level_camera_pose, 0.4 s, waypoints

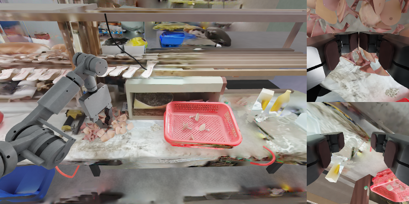R 776 482 363, 2 93 37, -84 21 -49, 74. L -287 666 643, 2 99 12, 52 -12 85, 15. Base. Camera 701, 0 60 80, 100 -1 0
R694620341502593537416521451074 L428666411502599512552488585015 B500500500

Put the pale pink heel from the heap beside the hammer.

R694620341502593536416521450073 L428666410495599510537493593015 B500500499
